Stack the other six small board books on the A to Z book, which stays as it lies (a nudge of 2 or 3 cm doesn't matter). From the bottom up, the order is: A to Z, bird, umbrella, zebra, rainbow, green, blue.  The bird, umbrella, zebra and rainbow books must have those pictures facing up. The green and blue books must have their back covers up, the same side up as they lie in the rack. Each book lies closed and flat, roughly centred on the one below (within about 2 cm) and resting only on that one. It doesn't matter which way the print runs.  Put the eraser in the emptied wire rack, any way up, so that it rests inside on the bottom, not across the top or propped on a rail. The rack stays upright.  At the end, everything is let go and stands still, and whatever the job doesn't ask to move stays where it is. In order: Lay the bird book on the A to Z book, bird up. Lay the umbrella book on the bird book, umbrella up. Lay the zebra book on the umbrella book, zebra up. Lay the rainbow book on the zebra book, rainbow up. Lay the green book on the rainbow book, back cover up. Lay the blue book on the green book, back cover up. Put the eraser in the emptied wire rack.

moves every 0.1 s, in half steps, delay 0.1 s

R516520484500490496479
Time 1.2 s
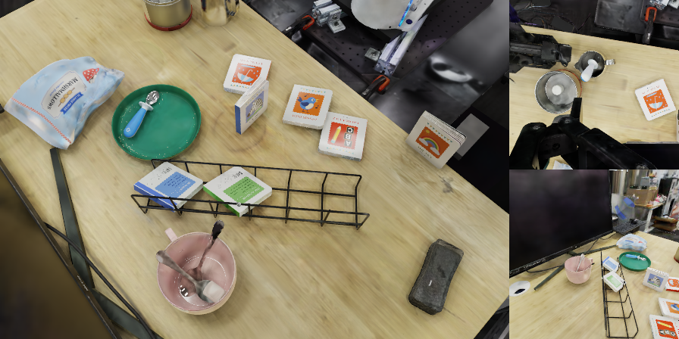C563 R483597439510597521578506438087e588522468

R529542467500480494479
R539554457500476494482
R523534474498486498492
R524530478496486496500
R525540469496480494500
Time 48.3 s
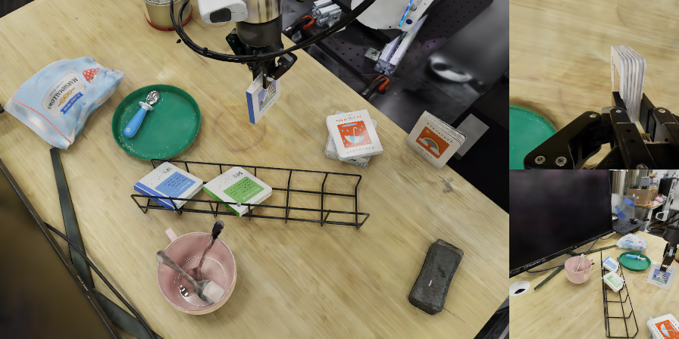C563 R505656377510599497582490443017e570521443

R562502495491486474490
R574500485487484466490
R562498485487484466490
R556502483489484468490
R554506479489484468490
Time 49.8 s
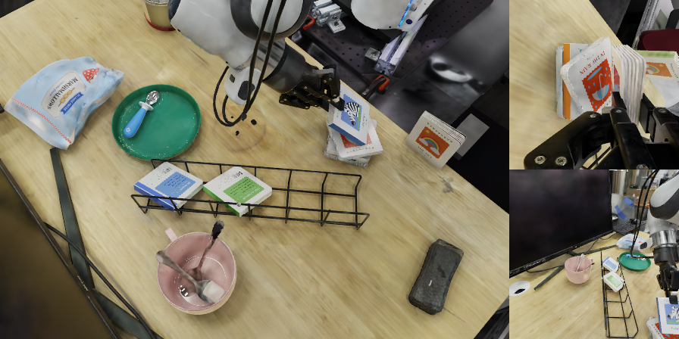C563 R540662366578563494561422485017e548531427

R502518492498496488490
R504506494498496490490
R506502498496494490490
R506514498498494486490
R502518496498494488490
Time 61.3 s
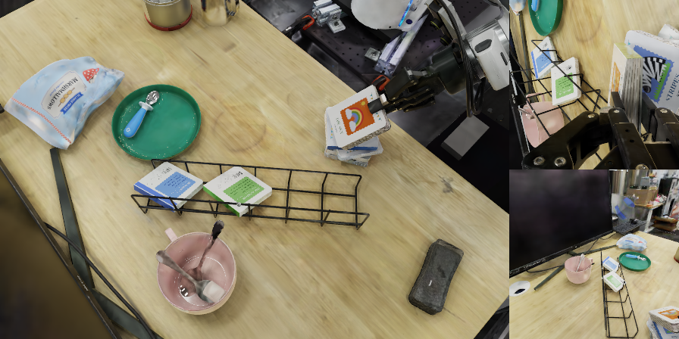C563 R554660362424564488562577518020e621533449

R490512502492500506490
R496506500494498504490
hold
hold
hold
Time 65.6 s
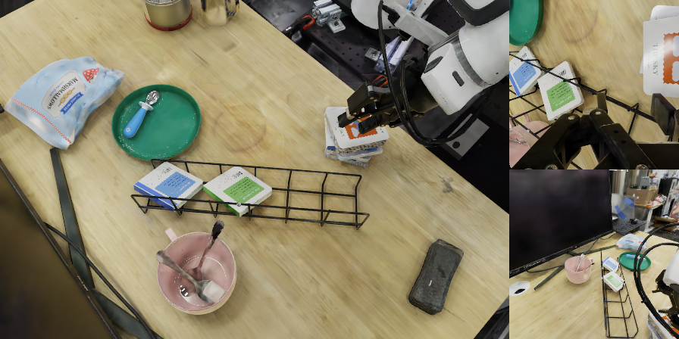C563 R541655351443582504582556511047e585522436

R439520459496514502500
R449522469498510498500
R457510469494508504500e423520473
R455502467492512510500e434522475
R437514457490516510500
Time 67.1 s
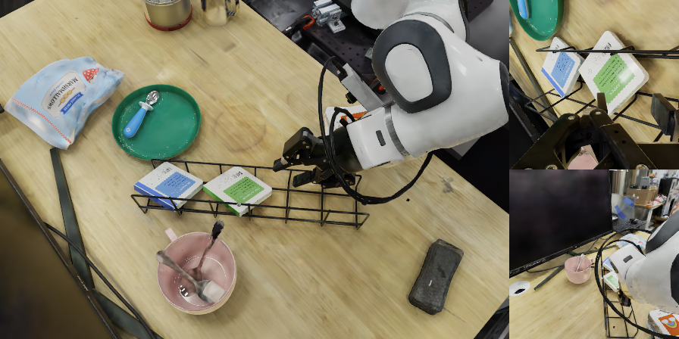C563 R513665331431573504570567476047e547536416

R488512492494504506500
R488514494494504506500
R486514494494504506500
R488512494496502504500
R492506496
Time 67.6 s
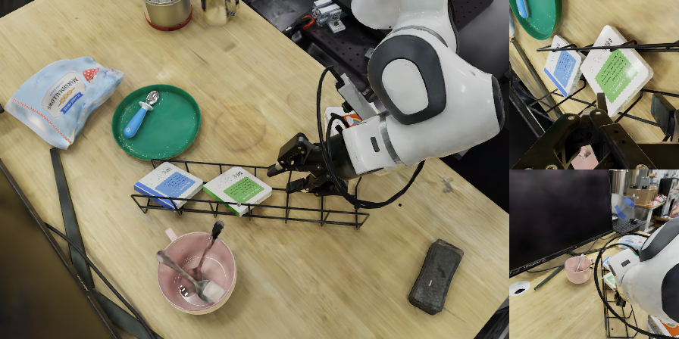C563 R510667330428570502566569471047e545539414

R494504498
R496504498
R496504500
R496504500
hold
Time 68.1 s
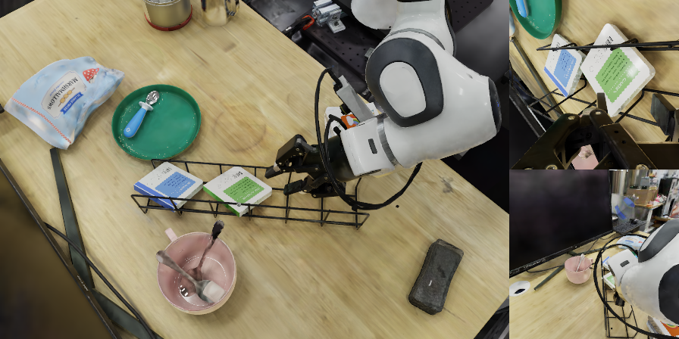C563 R510668330428570502566569471047e544540413

hold
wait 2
R488526492502500500500
R476552484504498502500
R468564483
R470552485
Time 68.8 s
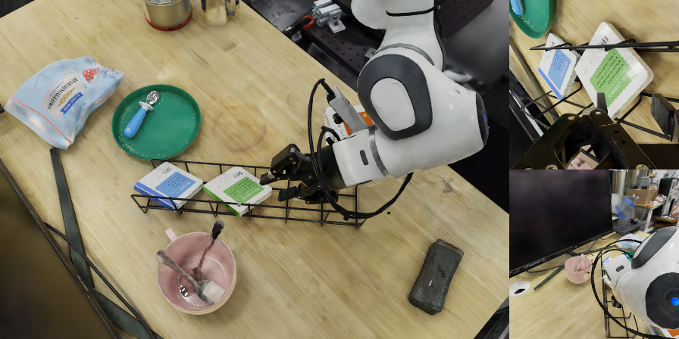C563 R507675328428569503566570472047e541544410

R470524493
R472518497
R470520501
R470522501
R480502504496504504460
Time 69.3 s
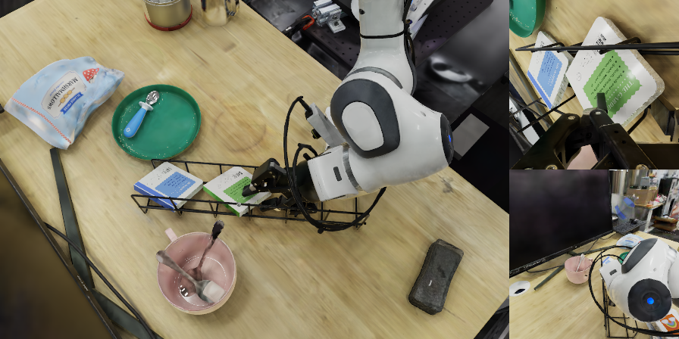C563 R499682327427568503565571472047e536550406

R492480506492510510460
R502468510490514512460
R502468514490516512468
R498470516490516512478
R500476516488514510484
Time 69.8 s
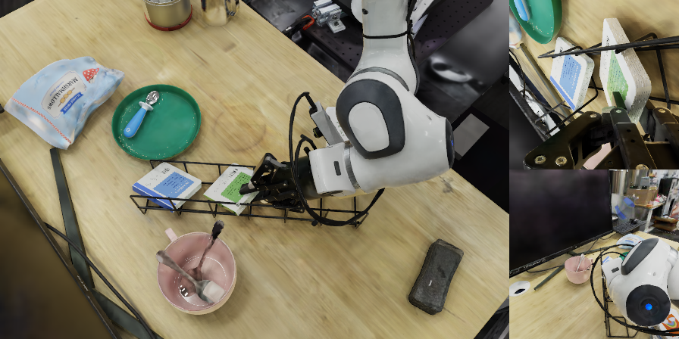C563 R496677329421561506554574461015e537549406

R506492510494508504487
R504496506498502500488
R500498502500502500488
R500498502500500500489
hold
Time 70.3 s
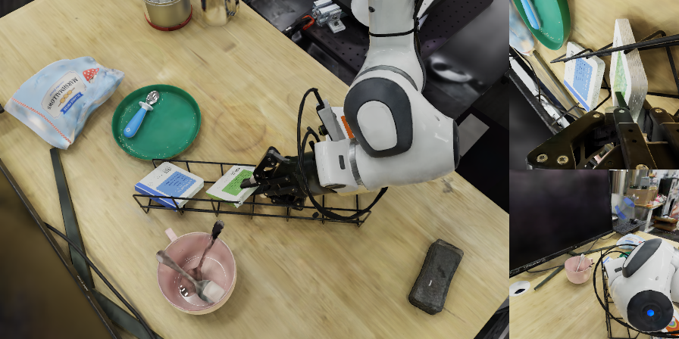C563 R496675330419559507550574455012e539548406

hold
R500490498486504502490
R500482496472508507490
R500478496466504507490
R502482500464502505490
R502480500462500503490
R502476502464500505490
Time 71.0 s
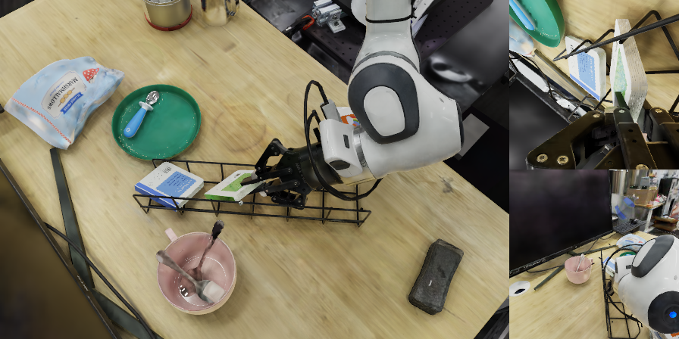C563 R496671329417556496544561435012e541544409

R506472502466498505490
R506470502466496503490
R502466504470494501490
R500462508474494503490
R500454506480494502490
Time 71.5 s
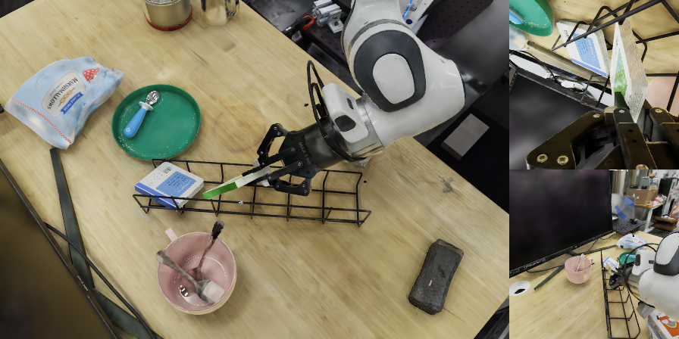C563 R497663329416550479544541420012e546536416

R502450506484492502490
R498442508492492502490
R496438512500492504490
R506450514506504498490
R514466518508516490490
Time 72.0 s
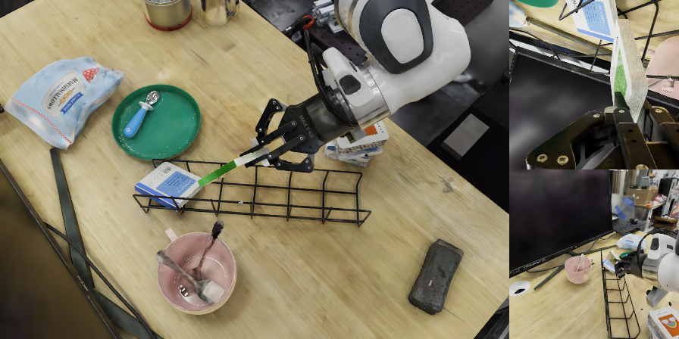C563 R496649331416546471548536420012e556528425

R524486520510526486490
R526494521510532484490
R528498523510534482490
R532498519510534482490
R530500521512534484490
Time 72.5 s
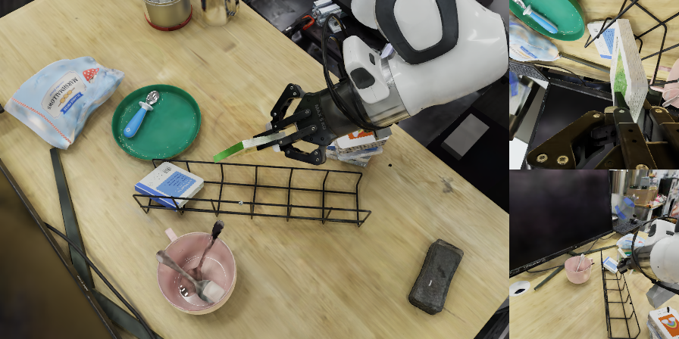C563 R502646337419558495531536412012e561526426

R530500521512534484490
R532500517512534484490
R530500519512534482490
R532502519512534484490
R532500519512534484490
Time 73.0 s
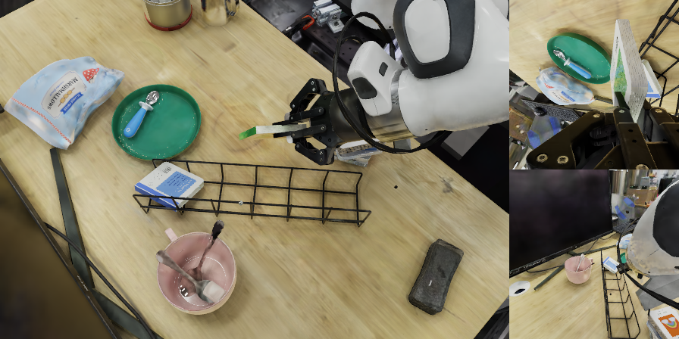C563 R510646343432569525509542410012e558529422

R534500519512534484490e485518472
R536500519512534484490e485518472
R534500519510534486490
R534504519512534486490
R532506517512534484490
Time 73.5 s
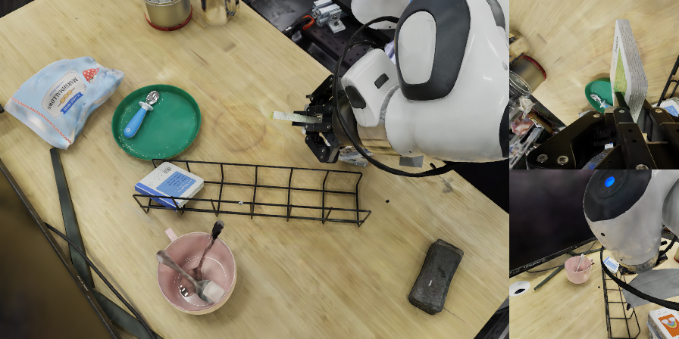C563 R519646349453573550488550414012e554533416

R534504517512536486490
R536504517510536486490
R538504517510534486490
R538508515510534486490
R536508515512536488490
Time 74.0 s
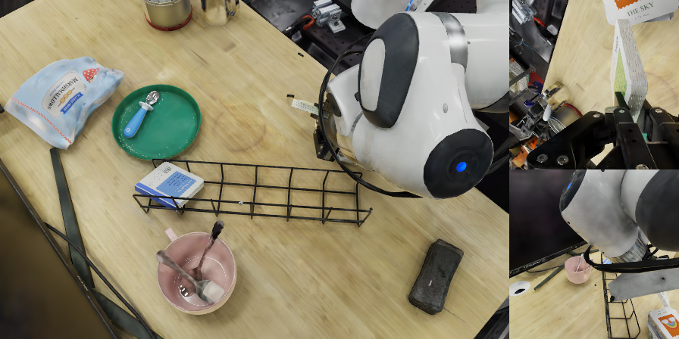C563 R528648354481572567470560426012e547540411

R536510515512536488490
R536512515510536488490
R536514515508536488490
R536516515510536488490
R532520513510532490490
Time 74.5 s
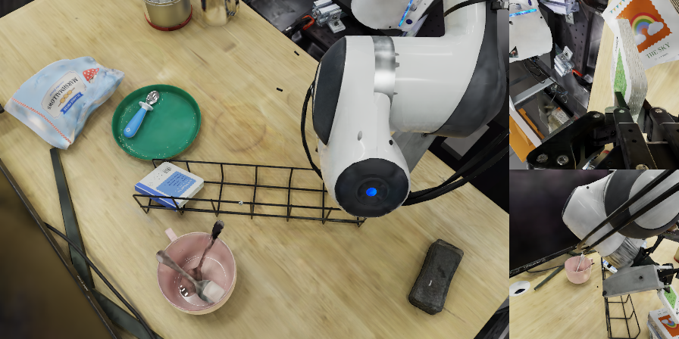C563 R538651359515565574454571447012e540546408

R526520507508528492490e488514492
R520514506504522494490e494506496
R512506502502512496490
R510506504502510496490
R510510504504512496490
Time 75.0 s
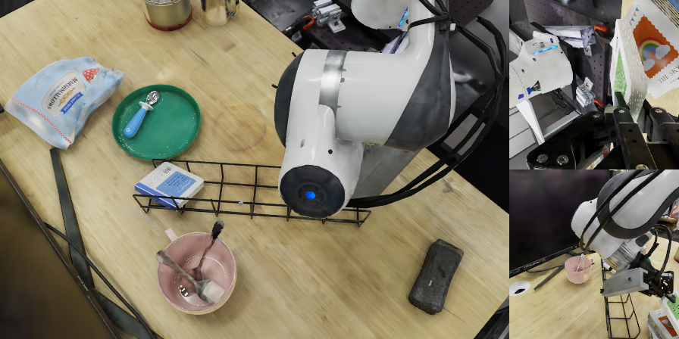C563 R542655361530561573450576458012e537548407

R508514504504514496490
R508516502502514496490
R512512500502514496490
R508508504502512496490
R504506502
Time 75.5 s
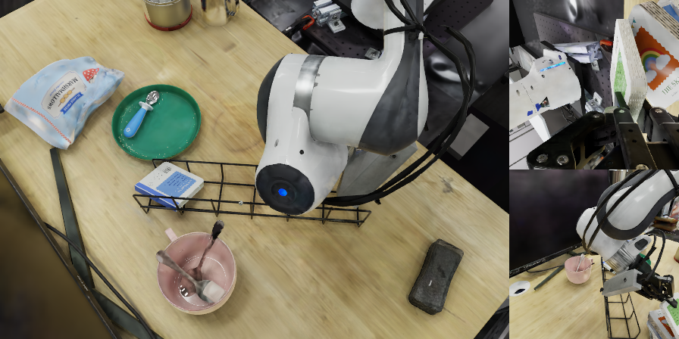C563 R544657361541558571448578466012e535550407

hold
hold
hold
hold
hold
R498514498500500500527
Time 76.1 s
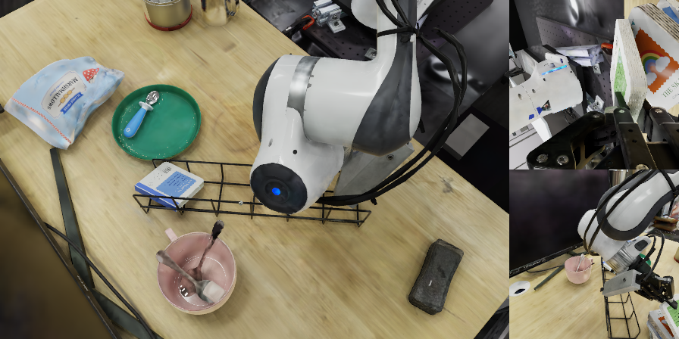C563 R545658362542558570448579466012e534551407

R494528494500500500527
R490540492500500500526
R488540492502498502516
R476520486500498502507
R464504481
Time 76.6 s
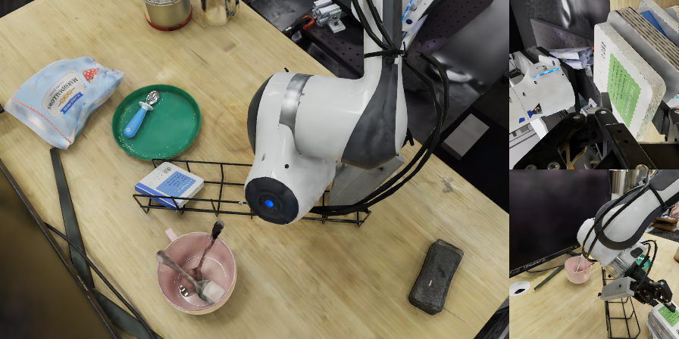C563 R543665360542557570448579467039e532555405

R454494479
R454498481
R470476485
R482448488
R488428492
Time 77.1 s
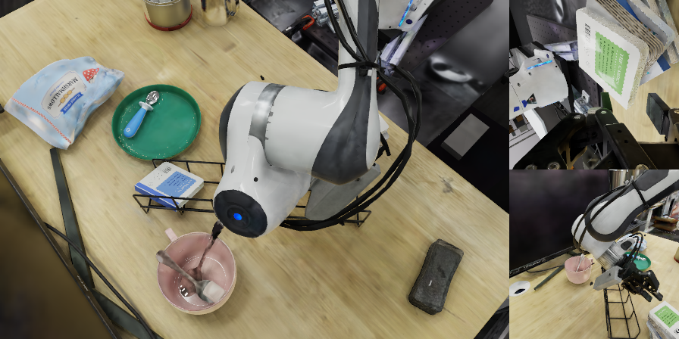C563 R534662356542557570448579467039e530559403

R488430494
R492466498e514488498
R498492500e508498494
R502506500
R502504500
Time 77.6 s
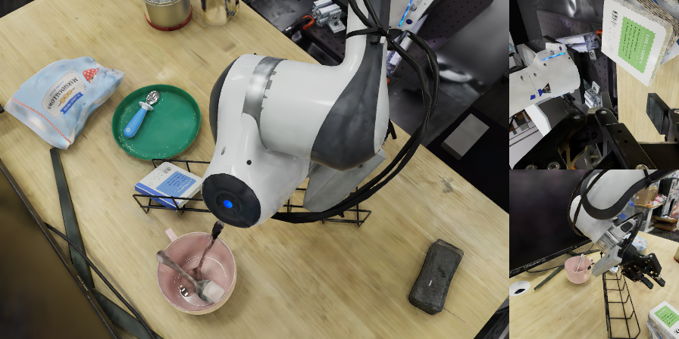C563 R532651355542557570448579467039e533555404

hold
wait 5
R486502496500484502510
R472504491500466504510
R468506485502458506507
R468508485502460504500
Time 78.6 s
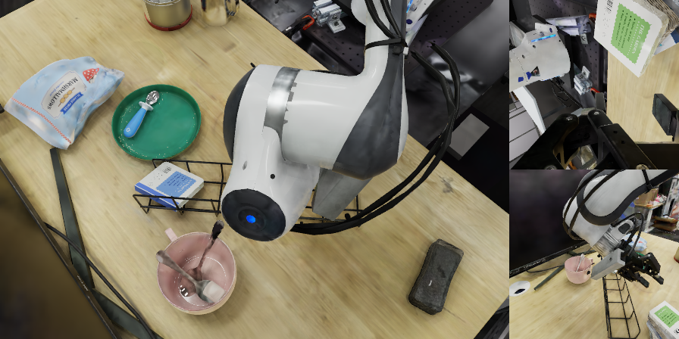C563 R528652354529559576453577458049e534557401

R460508491502462502500
R460508491502462504500
R464508489502460504500
R466508489500460504500
R462508491500462504500
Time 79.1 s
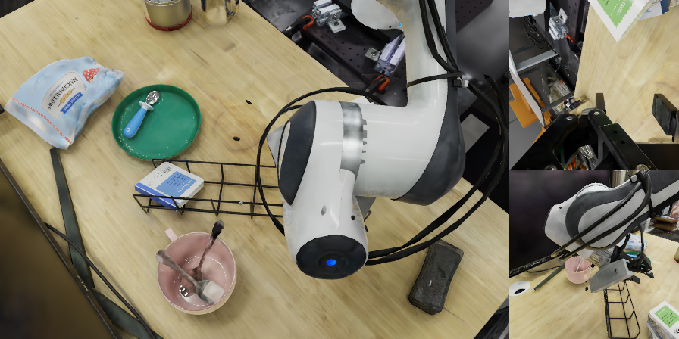C563 R520654350498558581468577445049e539560395

R460506493502462504500
R462504491502460504500
R464506489502460504500e524478502
R460504491502460504500e522474508
R460502493502460504500
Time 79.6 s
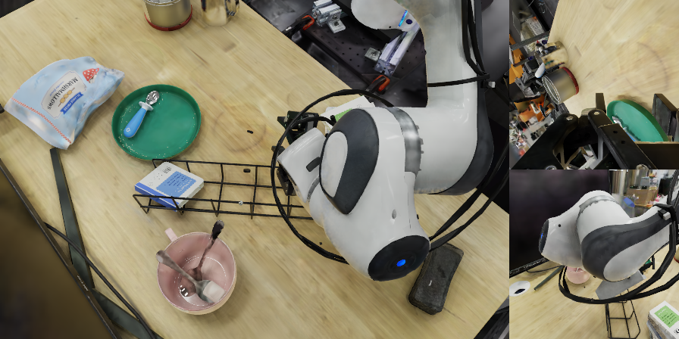C563 R510656347468556576488577438049e543557395

R462504491502460502500
R460504491502462502500
R458502489502462502500
R460504489502460502500
R462504489502460502500
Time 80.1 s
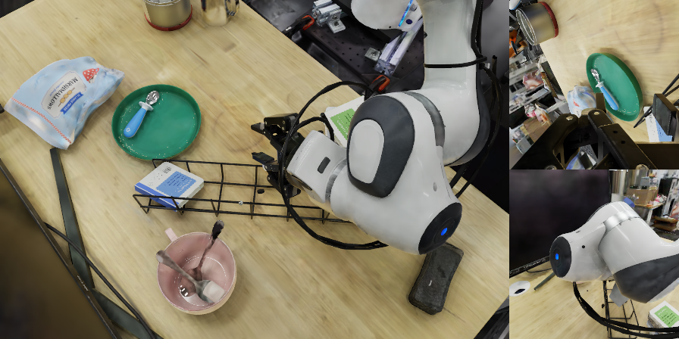C563 R500657344441554561509579439049e546551398

R462502489502460502500
R460502487502462502500
R460504487502462502500
R460506485504460500500
R462508485504460500500
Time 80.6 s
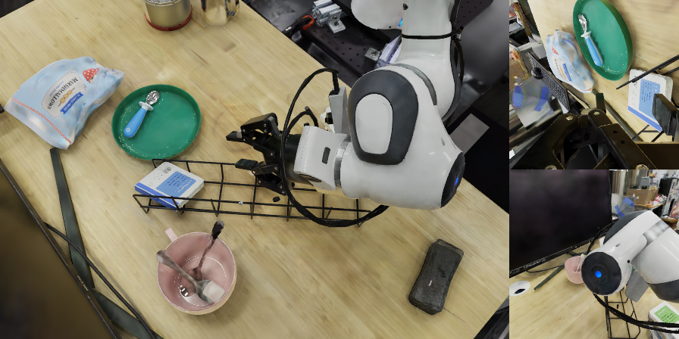C563 R490658340423552537529581448049e547544404

R462508483502460500500
R462510483502460500500
R462514483502460500500
R464516483502462500500
R470520483502464498500
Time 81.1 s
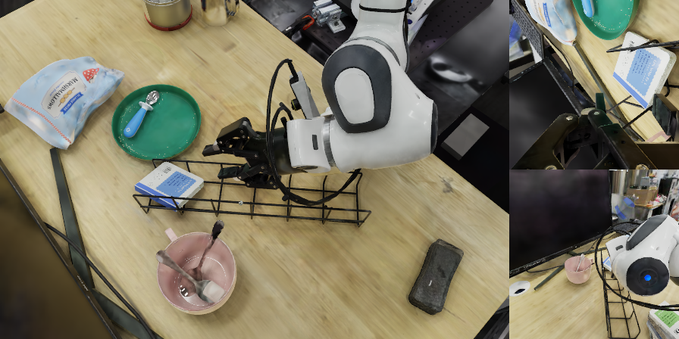C563 R481661335414551508545582465049e546540410

R476518484502470498500
R480514488500476500500e498498504
R490506494500488500500e504498500
R496506496500490500500
R496506494500490500500
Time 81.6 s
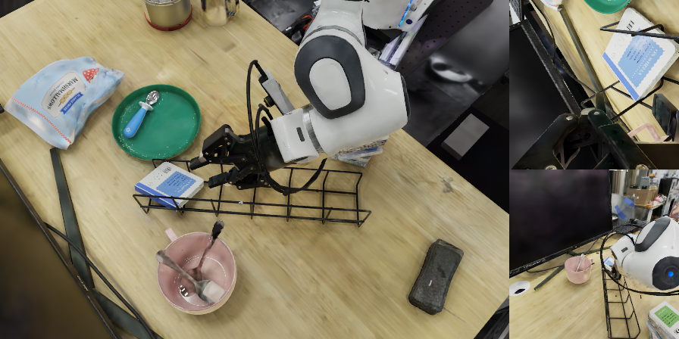C563 R477665332415552491553582477049e544540413

R490512496500486500500
R488514496500488498500
R490514494500488498500
R492512494500488500500
R492506496498494500500
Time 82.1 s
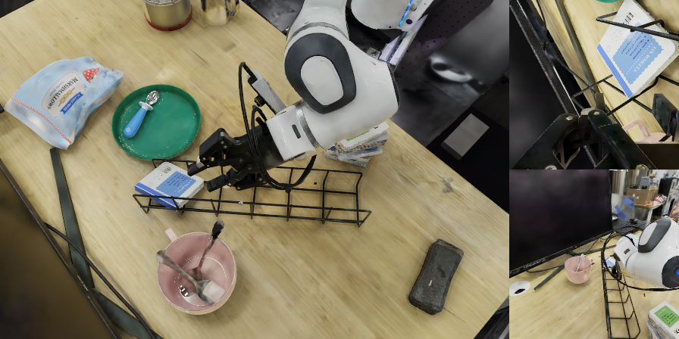C563 R475667330417553481556581485049e542540413

R496502500
hold
hold
hold
hold
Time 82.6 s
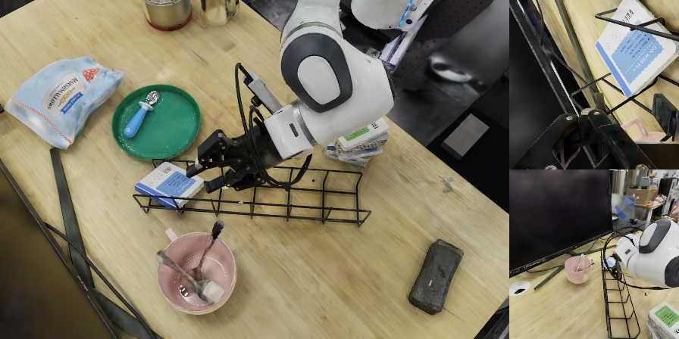C563 R475668330418553480556581485049e541541413

R490528498500500496500
R482556496500498492500
R472568493500498492500
R468556491500498494500
R472530489
R470520489
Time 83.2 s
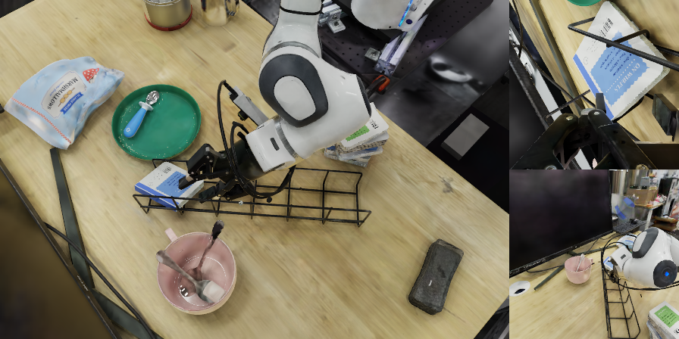C563 R470680329421557479560578485049e535548410

R466516489
R468518489
R480512492
R492494498496504504460
R498482502492508508460
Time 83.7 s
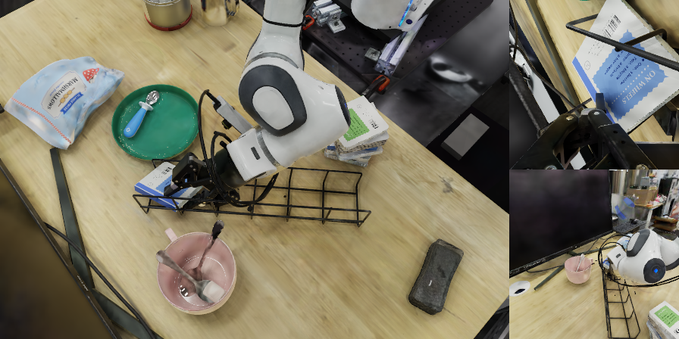C563 R463683327420557479560578484045e531552409

R500476504490510510460
R500476506490508510465
R496476508490508510475
R498478508488510510484
R504492506494506504487
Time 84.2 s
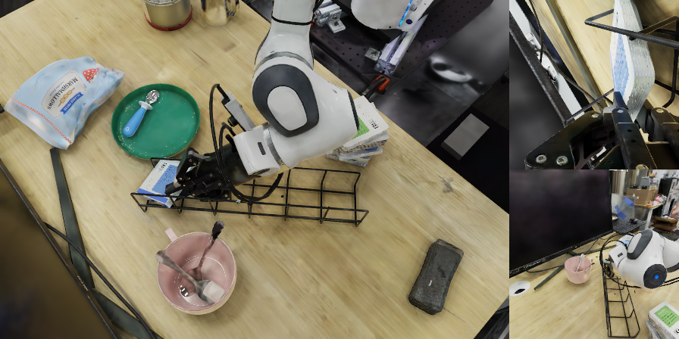C563 R462677328414548481552581473014e533550408

R502496502498502502487
R498498502500500500487
hold
hold
hold
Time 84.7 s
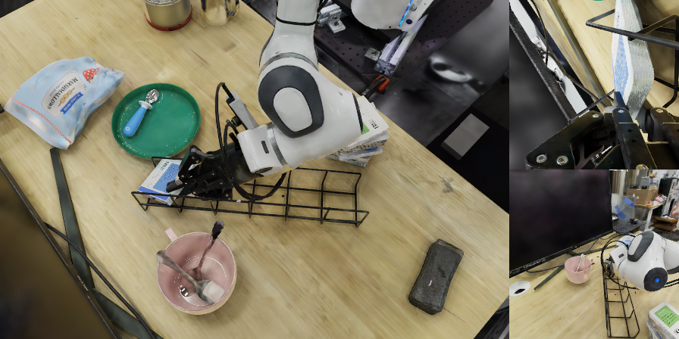C563 R462676329413547482550581471013e534550408

R498492498486500502490
R496484494472502505490
R496480498464500507490
R500478500464500505490
R504474502462498505490
R504468502462498503490
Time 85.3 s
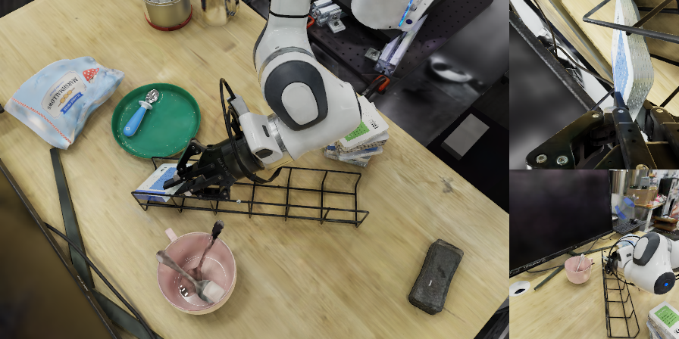C563 R462672328412538472547572450013e534549410

R506466504462496503490
R506462506466496503490
R506454508470496503490
R506450510474498503490
R504440512484500502490
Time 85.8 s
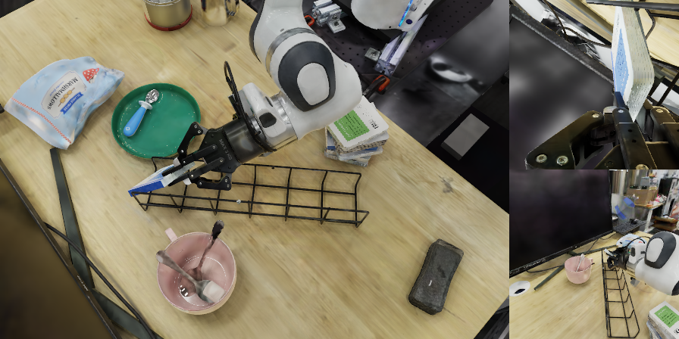C563 R463662329412525460547555431013e537543414

R504436512490500502490
R508424512502502500490
R510420516510504498490
R538446515516498502490
R562478515518492508490
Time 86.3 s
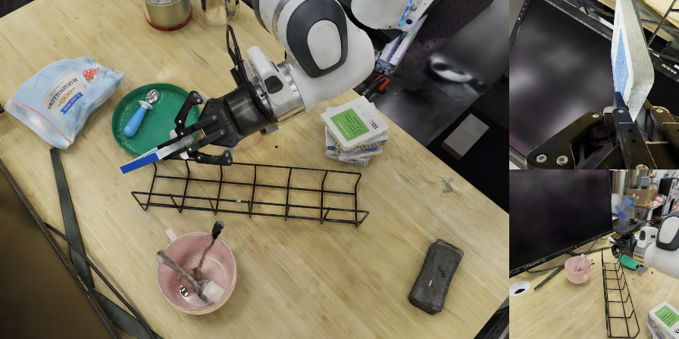C563 R465644332412524460546555431013e546533422

R568504519518492508490
R564498515516494508490
R564494513514492506490
R572504517514492508490
R550504513510494506490
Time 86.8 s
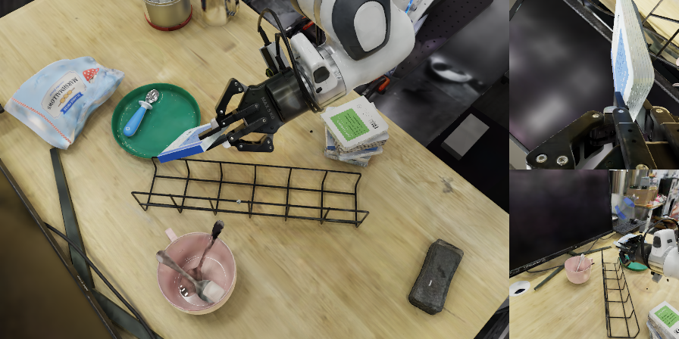C563 R482643335414525456548568444013e557528426

R548502511510496504490
R554504513512494504490
R574506519514492506490
R552500515508494506490
R546500515508494504490
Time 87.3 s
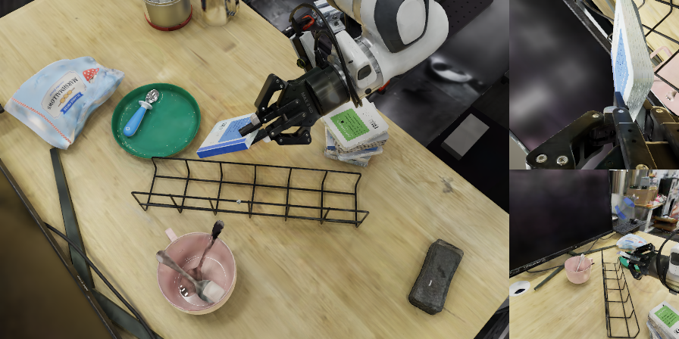C563 R497645339416526453548575455013e564525428

R552504513510492502490
R574508519512492502490
R550500515508496504490
R546502515508496502490
R552506519508492502490
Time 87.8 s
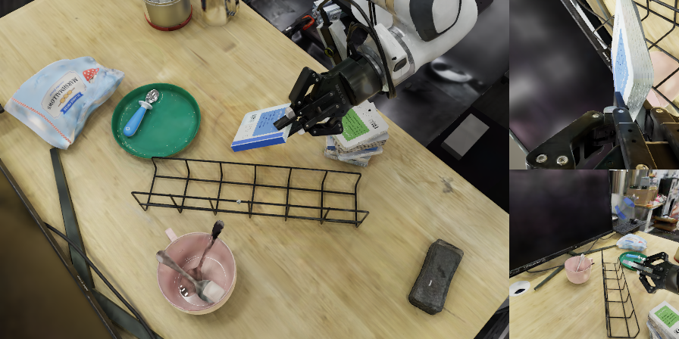C563 R511647343418529450549580466013e572523432

R572506525510490502490
R552500519506494504490
R546504515506496502490
R552508517508494500490
R571510527508492500490
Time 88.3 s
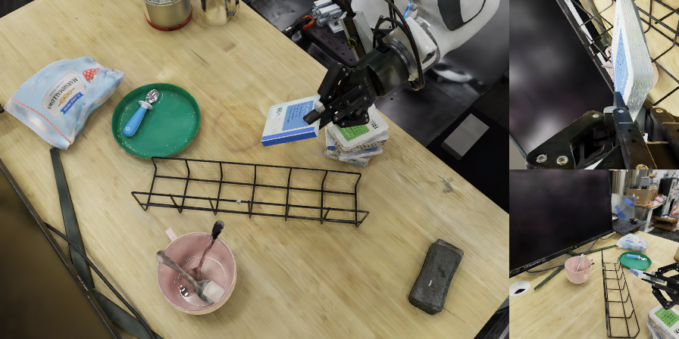C563 R525649347421532447550583475013e578522435

R550500521504494502490
R546506519506494500490
R552512521506494500490
R566512525506492500490
R548504521504494502490
